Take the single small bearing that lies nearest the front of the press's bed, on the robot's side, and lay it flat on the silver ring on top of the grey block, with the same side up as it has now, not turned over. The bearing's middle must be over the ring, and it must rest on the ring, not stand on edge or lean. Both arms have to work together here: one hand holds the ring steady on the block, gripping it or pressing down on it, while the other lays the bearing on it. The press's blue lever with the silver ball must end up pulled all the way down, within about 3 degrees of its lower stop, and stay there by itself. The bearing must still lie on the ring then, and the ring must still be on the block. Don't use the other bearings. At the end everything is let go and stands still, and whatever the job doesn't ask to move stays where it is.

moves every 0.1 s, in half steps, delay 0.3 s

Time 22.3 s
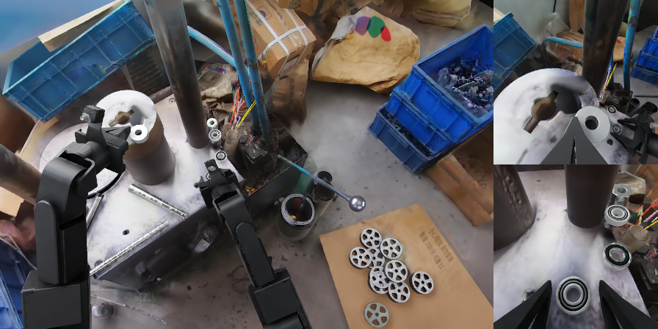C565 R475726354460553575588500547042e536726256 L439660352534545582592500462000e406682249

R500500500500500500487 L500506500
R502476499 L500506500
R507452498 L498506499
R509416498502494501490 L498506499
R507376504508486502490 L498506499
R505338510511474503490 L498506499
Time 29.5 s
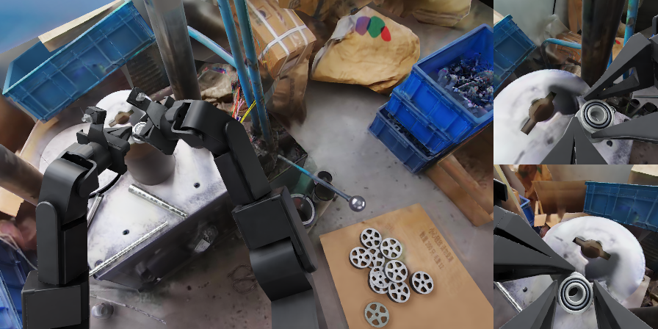C565 R443660351419554523527500596043e528666288 L440660352534544583592501461000e405682248

R500492500 L498504501
R501484502 L498504501
R501482502 L498504501
R503484503 L498504501
R520482496 L498504501
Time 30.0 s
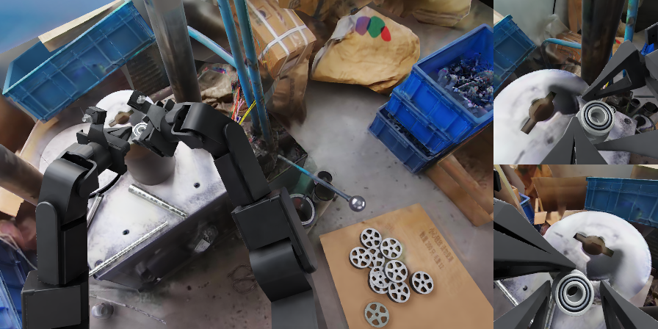C565 R443662351419555522527501596051e529667288 L440660352534544583592501461000e405682248

R538472491 L498504501
R555456485504502507500 L498496501
R573462486505506506500 L498488501
R593482474507514511500 L498480501
R599484461514522517500 L499472502
R615486443519526520500e613602463 L497456503
R624480435521528521500e622586455 L494442505
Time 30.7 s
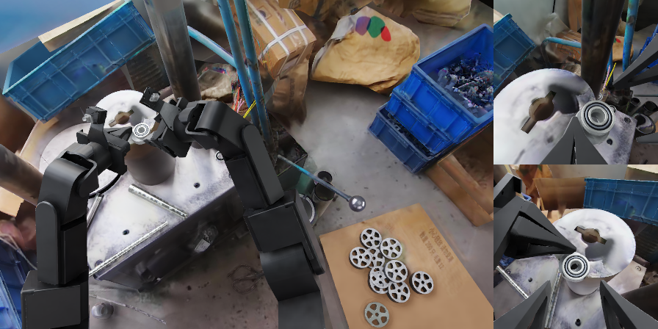C565 R453656348420555525530501595051e535673287 L440660351534545582592501461000e405681248

R632478429525528516500 L498432485509496498500
R621480425521528519500 L504432466511490497500
R619482429521530519500 L523444430518486495500
R623484430521530519500e597556429 L530454407522482496500
R632488437520530516500e605546423 L539458403524486497500
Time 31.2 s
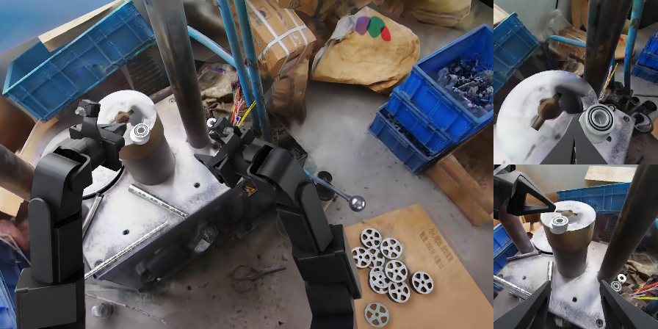C565 R482655338422538550554501584051e559694277 L438656350531548582593500464000e405679249

R635498440517530511500 L538450413524490497500
R629500447516530511500 L538452436520494498500e494512492
R628506451513528504500 L533456453517498499500e489496497
R634510457512530502500 L514472475509500505500
R637512462510530501500 L498476487508500500500
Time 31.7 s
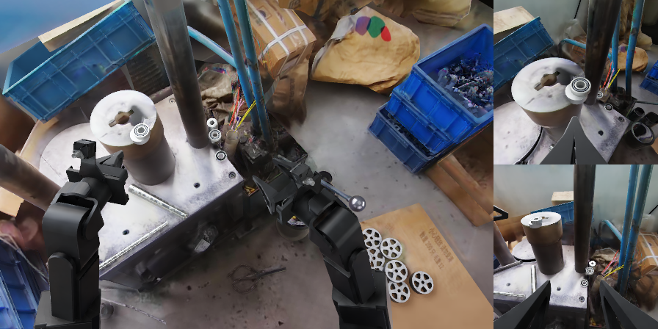C565 R513654325434518573574502567051e579709259 L441653332517539590598499482000e407693244

R625516465508528502500 L495478494506500500500
R622512468510528503500 L497480495e484484499
R600508472510522501500 L497478495e479480500
R583510475506518500500 L497476495506500502500
R558502482504512499500 L504472495507500498500
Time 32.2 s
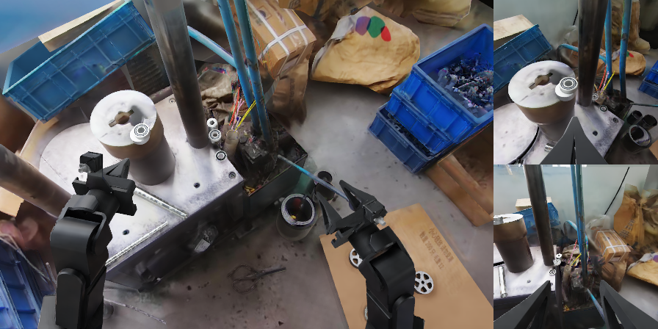C565 R545658318454510588589502546051e592717238 L444651328517537591598500482000e406693244

R542500485504510499500 L505482497
R517496491 L502494499e488488498
R506498493 Le488488498
R499496496e510494495
R499496496e510494495 L496502501
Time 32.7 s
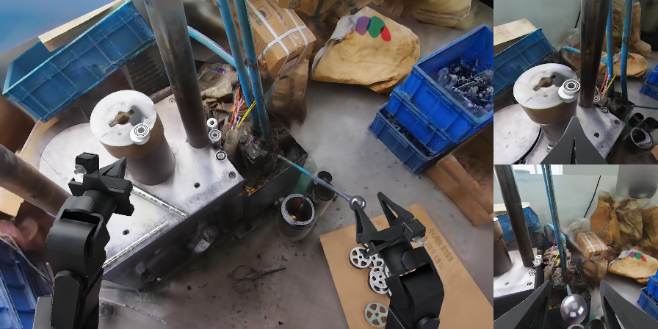C565 R561660314466506594594502534051e596720226 L444649328517535592598500482000e403691244

R500498494 L498504501
R497496495 L498504501
R497498497 L498504501
hold
hold
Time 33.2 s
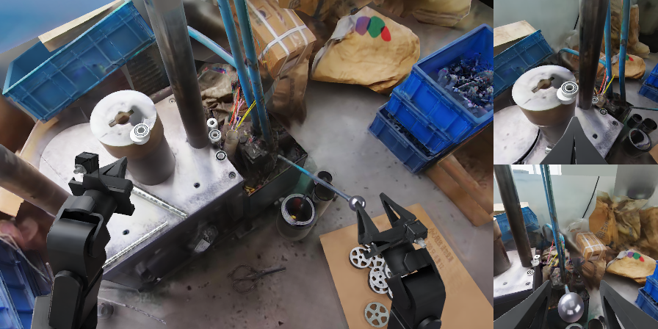C565 R562660314466505594594501534051e597720225 L444648328517534593598500482000e403690244

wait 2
R494524507498498499510
R489544516498498499510
R487558521496500501506
R488564526493500504500
R491554522494498505500
R498544520
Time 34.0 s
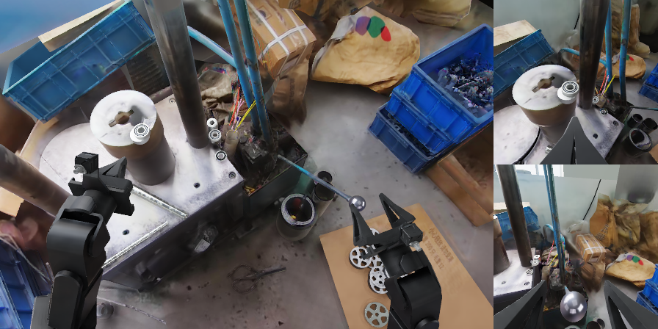C565 R561662314466504594594498534060e597721223 L444648328516534592598500482000e402690244

R502532515
R501524511
R500516506
R500514506
R500514506
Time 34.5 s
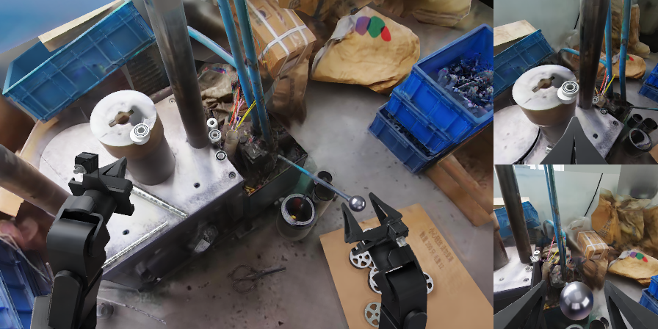C565 R559670317465504594594499535061e594724221 L444648328517534592598500482000e402690244

R500514506
R500512506
R501508504
hold
hold
hold
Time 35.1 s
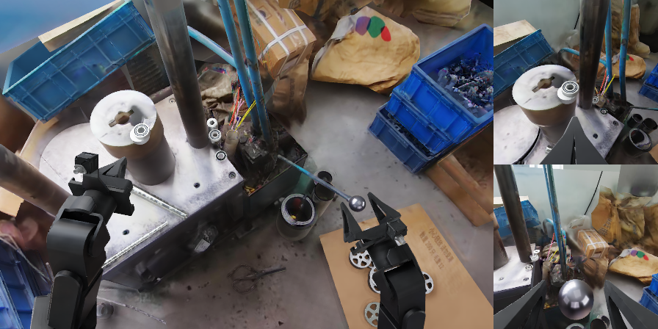C565 R559671318465505594594500535061e593724221 L444648328517534592598500482000e402690244

hold
R500500500500500500464
R500500500500500500464
R500500500501502498477
R500500500500502500492
R498500499500500500491
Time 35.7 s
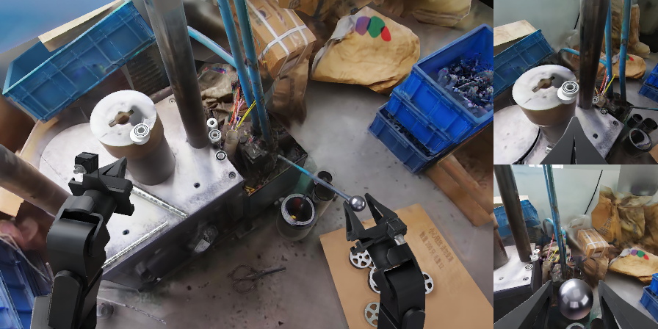C565 R559671318465506594594500535041e593725221 L444648328517534592598500482000e402690244

R498498499500500500491
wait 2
R507516485
R515534471
R523558459
R526568454
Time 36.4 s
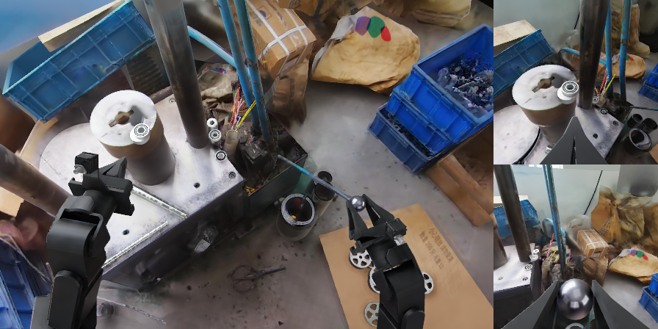C565 R559671318465505594594500535034e593725221 L444648328517534592598500482000e402690244

R526572456
R525574457
R524570463
R522566467
R515550477
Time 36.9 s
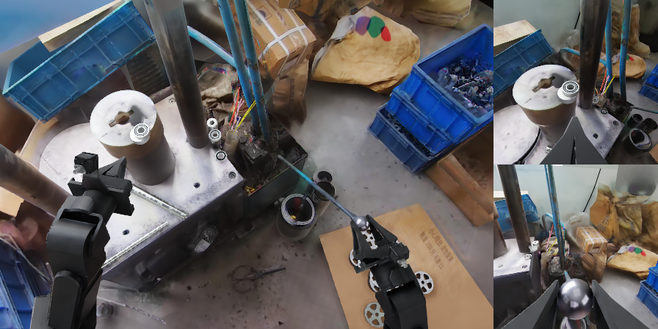C565 R564683309466504594594499534034e592729204 L444648328516534592598500482000e402690243

R513540485
R510532488
R510536486
R510536486
R510534488
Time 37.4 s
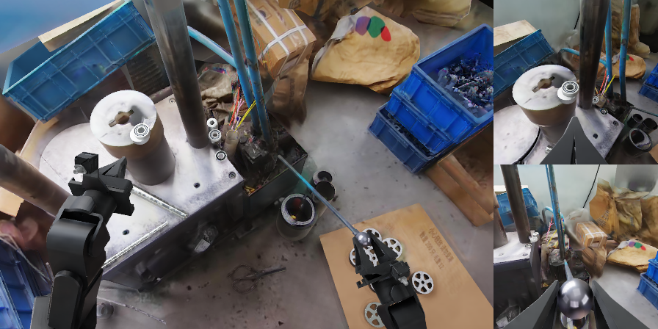C565 R567693303465503594594500535034e589731192 L444648328516534592598500482000e402690244

R509526492
R507520496
R507520496
R507520496
R506520495
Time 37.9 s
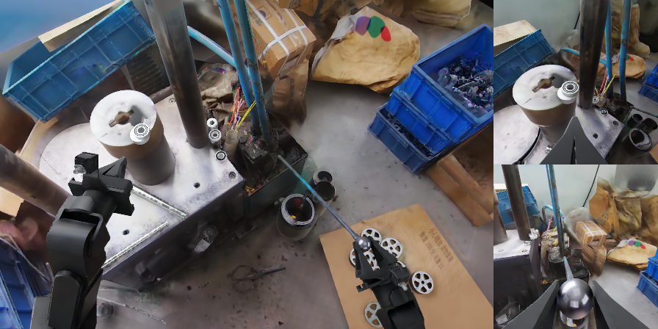C565 R568696302465503594594500535034e588731188 L444648328516534592598500482000e402690244

R506520495
R507520496
R507520496
R507520496494500498530
R507520496494500498530
R507514496498502499522
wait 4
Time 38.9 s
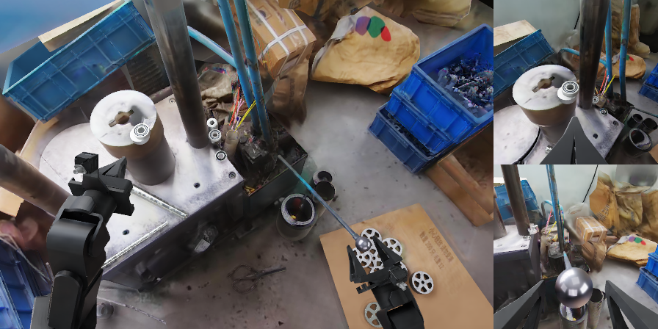C565 R568699301465506594594500535063e589731187 L444648328516534592598500482000e402690244

R502482492
R505466485
R506440473
R504418466
R504416466506498493500
R501426469506498495500
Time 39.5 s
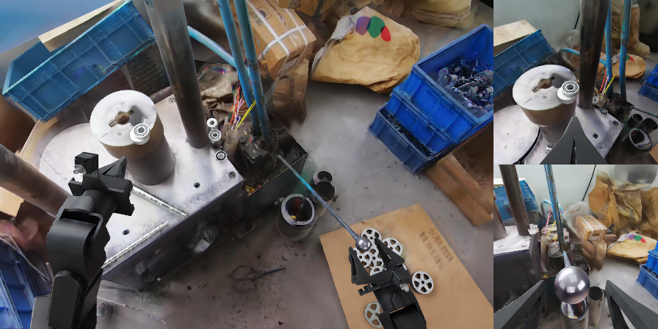C565 R569698299466507594594503534063e589731186 L444648328516534592598500482000e402690244

R501448477
R497460482504498495500
R495478488
R495486494
R495494496
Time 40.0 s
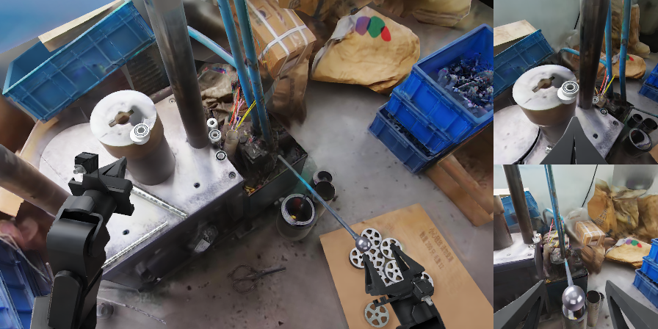C565 R572683293466507594594502534063e594727186 L444648328516534592598500482000e402690244

R495494496
R497494497
R497494497
R497494497
R497494497
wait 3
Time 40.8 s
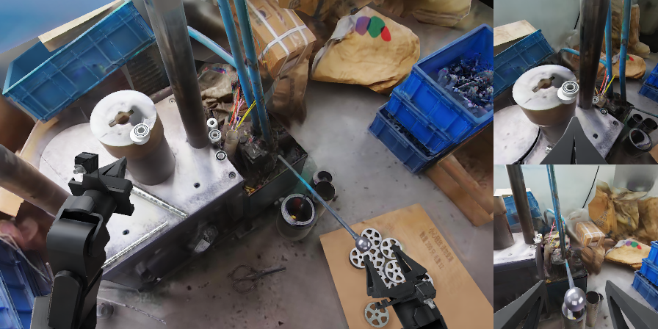C565 R571681292465507594594500535063e596726186 L444648328516534592598500482000e402690244

hold
hold
hold
hold
hold
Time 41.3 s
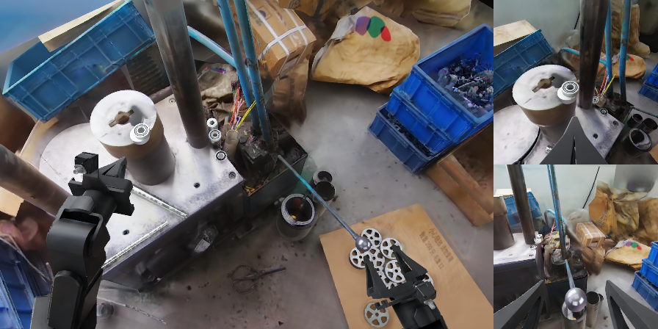C565 R571681292465506594594500535063e596725186 L444648328516534592598500482000e402690244

hold
hold
hold
hold
hold
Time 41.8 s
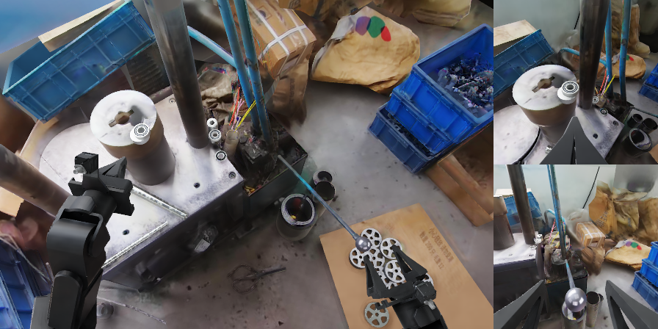C565 R571681292465506594594500535063e596725186 L444648328516534592598500482000e402690244

hold
hold
hold
hold
hold
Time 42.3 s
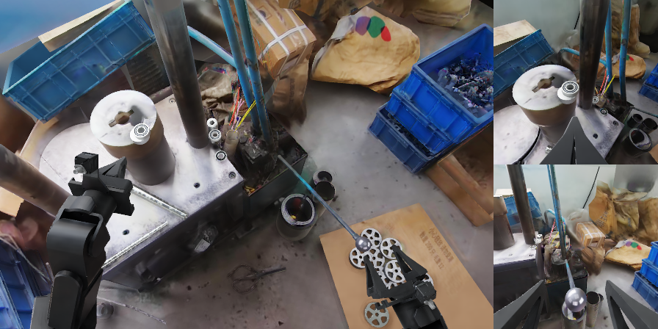C565 R571681292465506594594500535063e596725186 L444648328516534592598500482000e402690244

done
